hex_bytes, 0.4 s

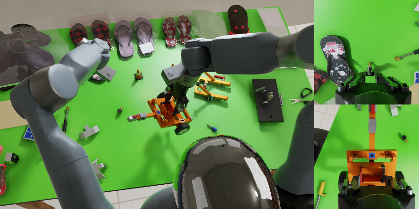R 48 1037 495, -23 97 -11, -43 0 90, 54. L -314 1100 645, -40 90 20, -43 1 -90, 22. Camera 1206, 0 90 44, 100 0 0

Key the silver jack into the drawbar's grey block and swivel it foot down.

800800800800800800DF17ED7F98548037D182FCBA
